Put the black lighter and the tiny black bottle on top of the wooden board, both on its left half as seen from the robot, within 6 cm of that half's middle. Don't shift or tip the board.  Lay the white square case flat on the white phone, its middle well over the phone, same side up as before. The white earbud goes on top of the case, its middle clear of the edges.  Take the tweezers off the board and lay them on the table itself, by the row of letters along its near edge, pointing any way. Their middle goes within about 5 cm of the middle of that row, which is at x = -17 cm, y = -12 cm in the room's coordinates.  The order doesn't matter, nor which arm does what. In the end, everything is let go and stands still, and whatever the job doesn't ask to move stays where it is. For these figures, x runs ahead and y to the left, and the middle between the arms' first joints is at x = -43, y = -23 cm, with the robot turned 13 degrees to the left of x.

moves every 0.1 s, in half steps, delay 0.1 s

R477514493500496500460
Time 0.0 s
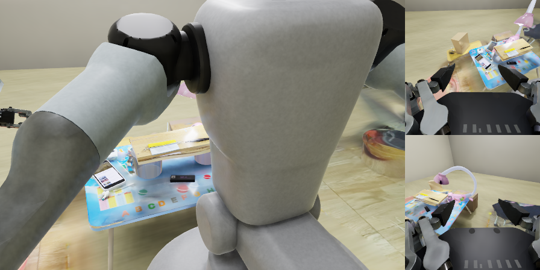C530 R606589497433528569572501569092e636580358 L395590420503560580600499497092e449553289

R452530486499492498460
R436538483499490498462
R434536483501488498480
R456524487500492500492
R455524489500492500500
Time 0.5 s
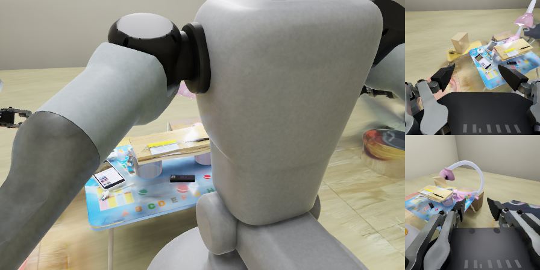C530 R593597494428530563566501575046e634581357 L395590420503560580600499497092e449553289

R446532486501490498500
R448530485499492498500
R448528487499492498500
R440532484501490498500
R439534482500488500500
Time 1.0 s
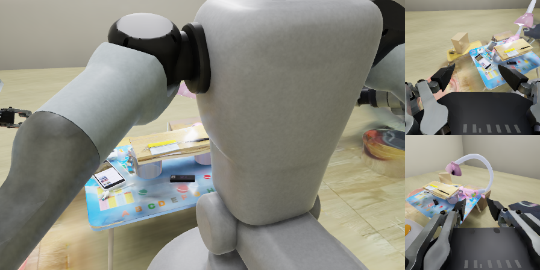C530 R582604491425532558561500579046e633582356 L395590420503560580600499497092e449553289

R439534482500488500500
R438534484499490498500
R436534483499490498500
R455522489500492500500
R455522489500492500500
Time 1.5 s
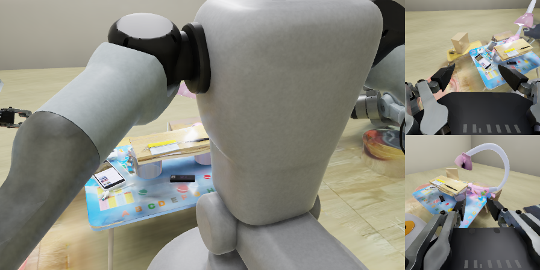C530 R567614486420533550553500585046e633584358 L395590420503560580600499497092e449553289

R446532486501490498500
R435534481501488498500
R453524488500492500500
R453522488500492500500
R446532486501490498500
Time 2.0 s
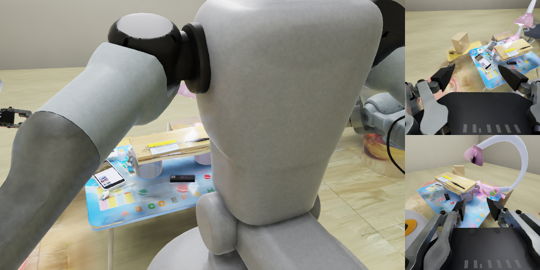C530 R555621483417535544547499588046e633586361 L395590420503560580600499497092e449553289

R437536481499488498500
R455526489498492499500
R455526489498492499500
R448536487501490498500
R439538482501488498500
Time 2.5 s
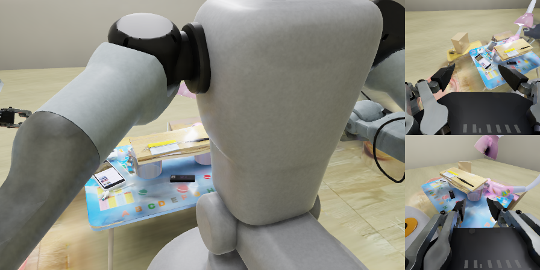C530 R541630479414537536539499592046e633590366 L395590420503560580600499497092e449553289

R455526489498492499500
R455526489498492499500
R448534487499492498500
R439538482499490498500
R455526489500492500500
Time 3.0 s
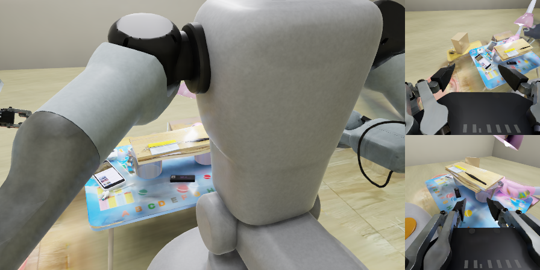C530 R528638475412539529531499595046e632596372 L395590420503560580600499497092e449553289

R455528489500492500500
R448536487499490498500
R438536484499490498500
R455526489501494498500
R454528486498492499500
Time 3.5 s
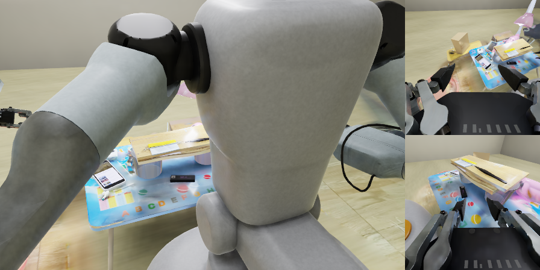C530 R517645472411540522524499597046e629601378 L395590420503560580600499497092e449553289

R446534486498490499500
R440536484499490498500
R456528487499492498500
R463524491500494500500
R467524492500494500500
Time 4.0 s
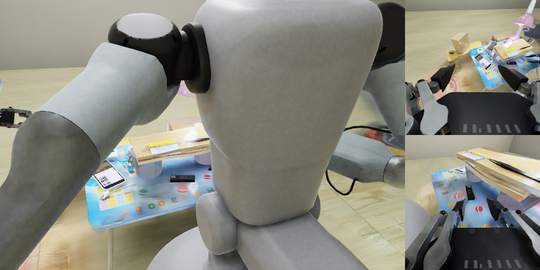C530 R504653468410542515516499599046e623607384 L395590420503560580600499497092e449553289

R467520490
R475516495498496499500
R478514496
R484512497501498498500
R487510494
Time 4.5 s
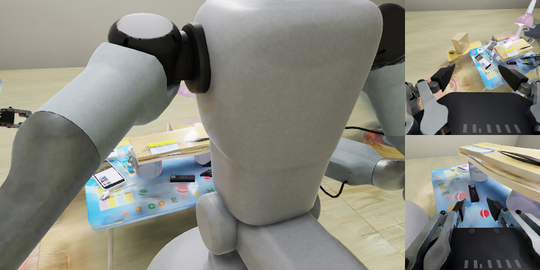C530 R498657466410542512513500599046e620610386 L395590420503560580600499497092e449553289

R488506497500498500500
R488506499
R490506499
R488506497500498500500
R492506498
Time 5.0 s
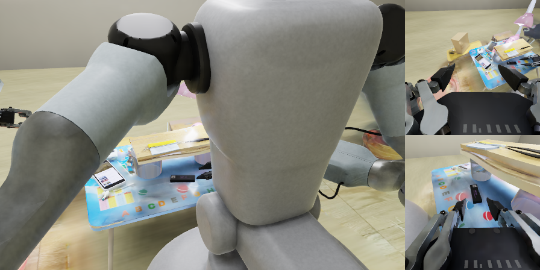C530 R495658465410542510511500599046e618611387 L395590420503560580600499497092e449553289

R496502501
hold
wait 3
R482510503
R469518505500498500500
R467516505
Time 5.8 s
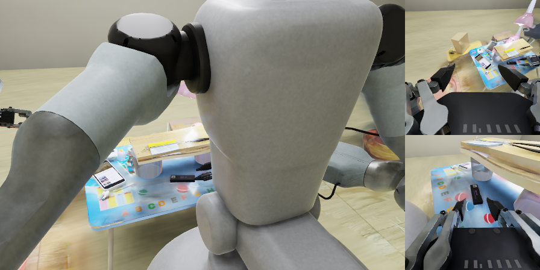C530 R492660466410542509510500599046e616613389 L395590420503560580600499497092e449553289

R473514507
R477512506
R484510506e498504520
R489508503e504502522
R491508502501498498500
